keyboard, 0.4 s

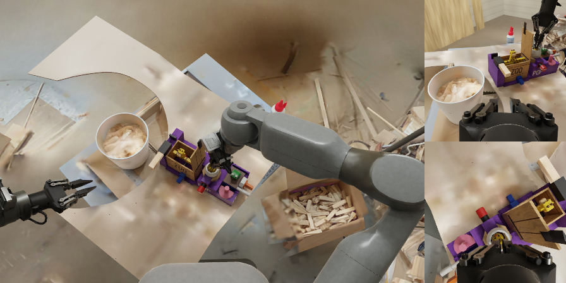R 9 991 400, -20 98 2, -47 -12 87, 6. L -336 926 316, 67 55 50, 59 0 -80, 22. Camera 1113, 1 90 44, 100 -1 0

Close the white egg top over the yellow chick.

R> d4 r32 s2 k1 e2 j1 x1 L> x1
